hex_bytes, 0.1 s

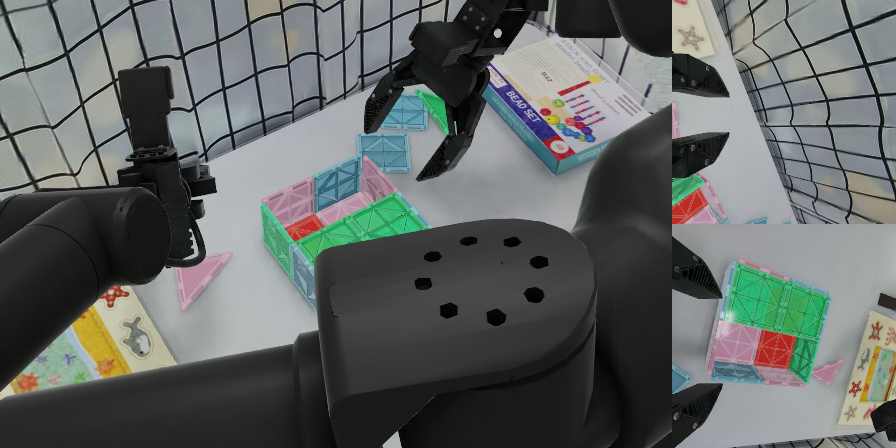R 68 758 740, -49 84 -24, -68 -20 70, 88. L -188 712 657, -12 64 76, 99 0 16, 40. Camera 872, 0 77 64, 100 0 0

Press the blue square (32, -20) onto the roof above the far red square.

7CF8327F679481D8D2301800800800800800800A18
